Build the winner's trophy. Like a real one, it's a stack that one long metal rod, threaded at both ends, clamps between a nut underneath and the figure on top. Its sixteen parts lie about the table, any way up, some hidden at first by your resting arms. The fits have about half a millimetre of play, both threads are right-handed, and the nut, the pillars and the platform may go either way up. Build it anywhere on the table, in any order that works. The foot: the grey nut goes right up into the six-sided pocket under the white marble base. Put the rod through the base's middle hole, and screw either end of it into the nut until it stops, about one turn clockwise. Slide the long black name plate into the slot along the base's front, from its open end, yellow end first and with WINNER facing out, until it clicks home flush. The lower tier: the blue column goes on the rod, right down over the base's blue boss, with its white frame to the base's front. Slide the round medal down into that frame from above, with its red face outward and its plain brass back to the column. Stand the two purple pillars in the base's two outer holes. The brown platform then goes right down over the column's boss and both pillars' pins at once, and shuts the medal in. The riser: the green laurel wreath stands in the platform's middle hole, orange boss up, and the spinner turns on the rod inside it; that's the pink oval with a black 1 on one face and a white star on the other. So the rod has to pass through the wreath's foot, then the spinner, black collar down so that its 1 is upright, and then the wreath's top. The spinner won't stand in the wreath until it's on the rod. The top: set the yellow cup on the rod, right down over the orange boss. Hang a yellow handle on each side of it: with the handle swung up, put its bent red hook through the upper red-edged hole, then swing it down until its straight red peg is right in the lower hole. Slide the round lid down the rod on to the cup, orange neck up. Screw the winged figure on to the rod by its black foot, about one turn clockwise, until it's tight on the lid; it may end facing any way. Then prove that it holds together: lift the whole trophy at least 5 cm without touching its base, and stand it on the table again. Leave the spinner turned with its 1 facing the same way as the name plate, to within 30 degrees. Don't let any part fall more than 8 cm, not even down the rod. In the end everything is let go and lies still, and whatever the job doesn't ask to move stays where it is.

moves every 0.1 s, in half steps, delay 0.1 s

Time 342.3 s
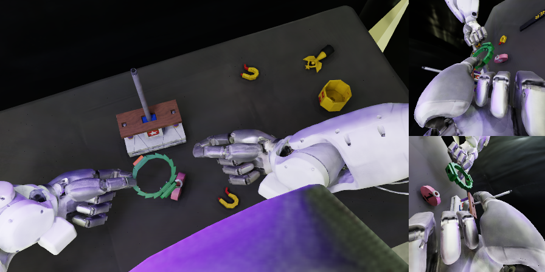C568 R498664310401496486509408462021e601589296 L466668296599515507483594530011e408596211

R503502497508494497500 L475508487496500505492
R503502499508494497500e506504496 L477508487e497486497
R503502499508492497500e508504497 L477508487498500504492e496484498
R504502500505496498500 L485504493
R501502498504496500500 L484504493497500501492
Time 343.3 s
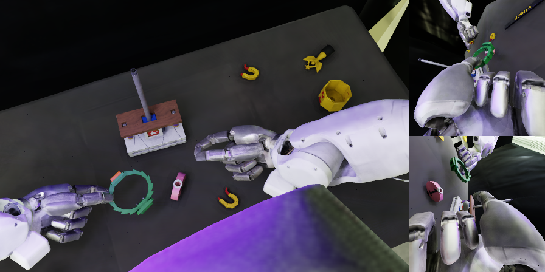C568 R498665309403502475510413452021e601589296 L455672289598521505478594525011e406594207

R498502499508492497500 L477508487498500504492
R498500499505496498500 L486506492e498486504
R499502497505496498500 L484504491497500503492e500486504
R497502497507494499500 L480504491
R496502498508492497500 L477508487497500503492
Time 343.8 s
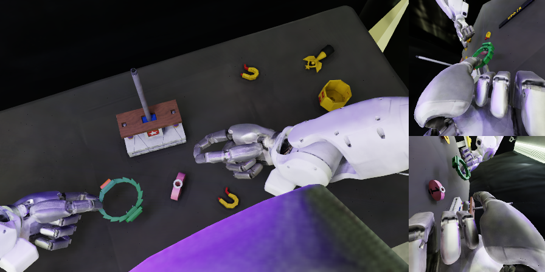C568 R497666308405506470512416447021e599588297 L449674286597524505476594522011e406592206

R498502499508492497500 L477508487496500505492
R499502497508494497500 L475508487
R497502497507494499500 L475508487497500503492
R497502497509492500500 L476508485496500505492
R499502497505494498500 L486506492
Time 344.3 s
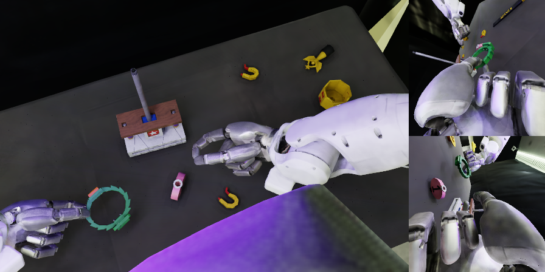C568 R497667308407509465514420442021e598587298 L444676283596527504473594519011e405591205

R497502497511492496500 L485506493e499488506
R495504496518486495500 L479506488497500503492e499486506
R495504496518484495500 L478504490
R494506493520480494500 L489502495
R493508492525478494500e482492505 L496502498
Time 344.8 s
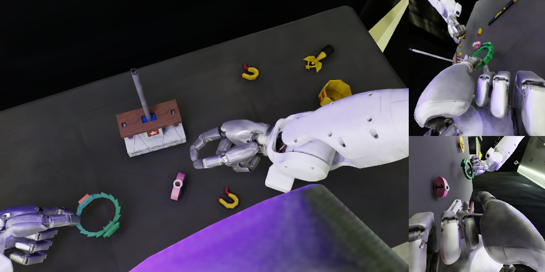C568 R496668306414521454519429432021e594584299 L440677281596529504471594517011e405590205

R493506492527476493500e482492505
R493508492526476490500
R492508494526476492500
R493508492527476493500
R494506493527476493505 Le500490509
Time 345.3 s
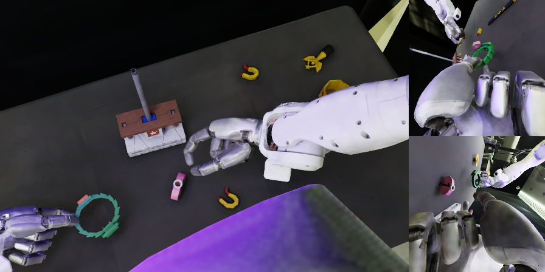C568 R494670304428540444531446422022e587580300 L440678280596529504471594517011e405590205

R493506492527476493505 Le502488510
R493508492527478493500 L501496503
R493508492526478490500
R494508493526476490500
R493508492527476493500
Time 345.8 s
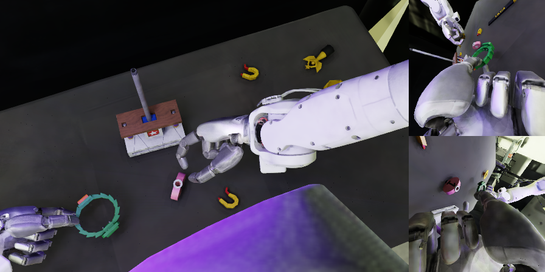C568 R493672303442557442543461419025e580576301 L440678280596529503471594517011e405589206

R493508492527476493500
R493508492526476492500
R493508492526476492500
R494508493528476491500
R494506493528476491500
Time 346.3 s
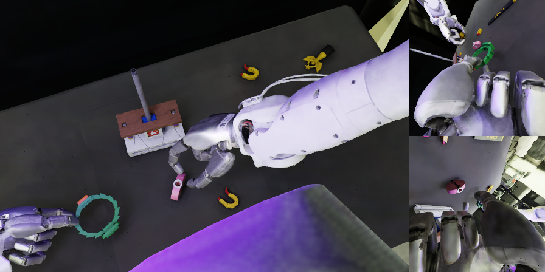C568 R491674301462577449561479423025e569570299 L440677280596529504471594517011e405588206

R493506492527476493500 Le502490510
R493508492527476493500 Le502490510
R493508492526476492500
R493508492526476492500
R493508492527476493500
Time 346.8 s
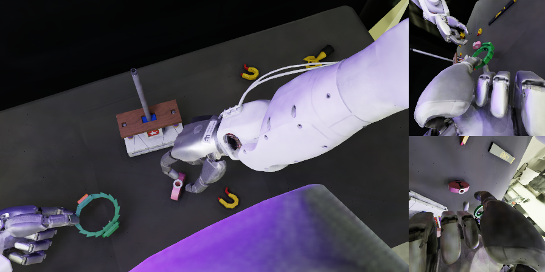C568 R489676299477590463575492435025e558564296 L440677280596529504471594517011e406587207

R493508490527476493500
R493508490526476490500
R493508492526476490500e475492488
R493506492527476493500e485498493
R498504495515486496500
